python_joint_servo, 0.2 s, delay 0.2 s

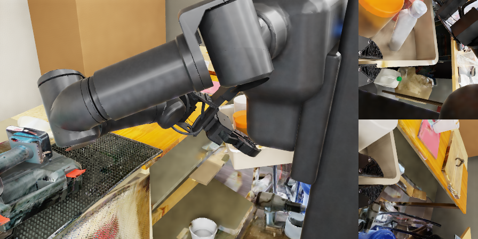R joints 82 -25 8 -139 -29 -35 -62, 88 -412 294, 52 -70 -50, -83 -56 -9, 12. L joints -70 32 -109 -129 26 15 -42, 52 -95 296, -65 -48 -59, -56 83 -6, 6. Camera -201 722 804, 47 -76 -45, -85 -52 0
right.servo_j([1.440, -0.431, 0.139, -2.422, -0.508, -0.619, -1.078])
right.gripper.move(0.012)
left.servo_j([-1.229, 0.555, -1.902, -2.243, 0.462, 0.269, -0.739])
left.gripper.move(0.006)

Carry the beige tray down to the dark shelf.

right.servo_j([1.382, -0.407, 0.168, -2.327, -0.514, -0.639, -1.049])
right.gripper.move(0.000)
left.servo_j([-1.187, 0.535, -1.945, -2.183, 0.414, 0.228, -0.731])
left.gripper.move(0.000)
